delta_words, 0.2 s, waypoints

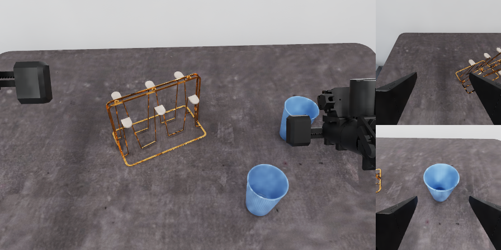R 292 492 431, -5 63 77, 100 0 7, 86. L -305 327 380, -3 63 78, 100 0 4, 86. Camera 623, 0 76 66, 100 0 0

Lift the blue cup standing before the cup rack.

R left 1 down 8 away 8 tipaway 0 L right 0
